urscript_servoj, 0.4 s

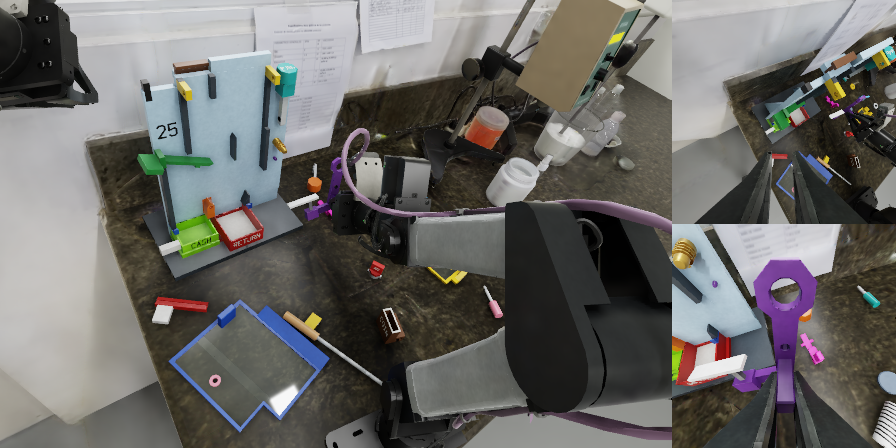R joints -16 78 27 15 -16 0, 357 -285 116, 82 5 -56, -5 -99 -16, 12. L joints -19 98 113 -68 15 -9, 384 57 341, 46 -43 -78, -32 -90 30, 17. Camera -34 6 597, 54 -41 -74, -41 -89 20
servoj([-0.2845, 1.3644, 0.4759, 0.2620, -0.2815, -0.0016]) # right
rq_move(222) # right
servoj([-0.3234, 1.7094, 1.9680, -1.1924, 0.2634, -0.1600]) # left
rq_move(207) # left

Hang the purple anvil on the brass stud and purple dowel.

servoj([-0.1598, 1.4299, 0.3865, 0.6408, -0.2907, -0.1278]) # right
rq_move(255) # right
rq_move(209) # left
